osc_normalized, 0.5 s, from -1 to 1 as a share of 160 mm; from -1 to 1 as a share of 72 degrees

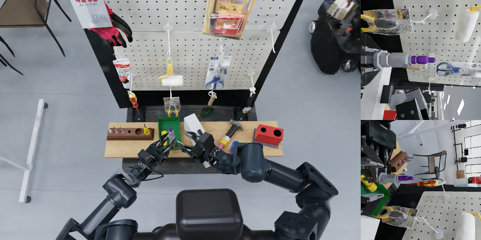R 400 49 370, 61 71 -35, 76 -65 -1, 44. L 435 104 302, 76 -65 0, -65 -76 0, 23. Camera 15 48 1322, 44 1 -90, -1 -100 -2

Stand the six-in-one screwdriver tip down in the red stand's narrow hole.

[-0.070, -0.376, -0.014, -0.012, 0.012, -0.032, 0.08, 0.000, 0.000, 0.000, 0.000, 0.000, 0.000, 1.00]
